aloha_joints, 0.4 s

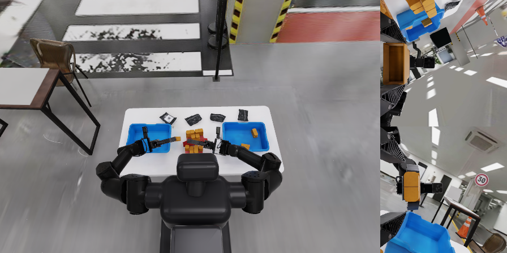R joints -40 -39 74 -80 -102 14 44, 428 42 226, 19 98 7, 46 -2 -89, 77. L joints -31 47 -52 -70 90 29 -65, 438 118 232, 19 -97 13, -46 3 89, 62. Camera -197 2 1437, 52 2 -86, 0 -100 -2
[-0.542, 0.824, -0.912, -1.220, 1.579, 0.509, -1.142, 0.59, -0.701, -0.677, 1.288, -1.396, -1.774, 0.241, 0.767, 0.74]

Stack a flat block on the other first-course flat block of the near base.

[-0.540, 0.824, -0.911, -1.220, 1.579, 0.508, -1.142, 0.20, -0.707, -0.655, 1.288, -1.391, -1.776, 0.241, 0.751, 0.75]
